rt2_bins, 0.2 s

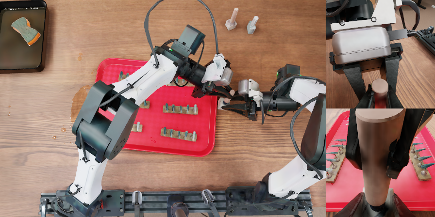R 277 -163 84, 14 91 -39, 98 -17 -4, 28. L 284 -153 147, -41 -85 -34, -91 40 8, 13. Camera 20 34 891, 29 -1 -96, -3 -100 0

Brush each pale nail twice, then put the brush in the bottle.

0 128 128 128 128 128 128 255 126 129 146 122 120 128 255
